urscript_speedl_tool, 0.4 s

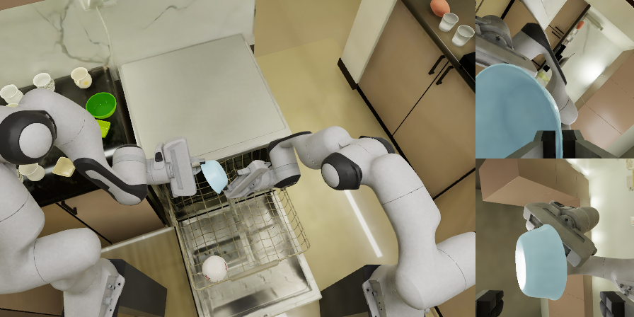R -31 1155 493, -69 -64 -33, -58 77 -27, 78. L -124 1039 502, 99 -5 14, -13 -76 64, 5. Camera 1207, -1 89 45, 100 1 0

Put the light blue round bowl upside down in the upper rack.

speedl(in_tool([0.001, 0.000, 0.000, 0.01, -0.01, 0.00]), a=5) # right
rq_move(0) # right
speedl(in_tool([-0.001, 0.001, 0.001, 0.00, 0.00, 0.00]), a=5) # left
rq_move(255) # left
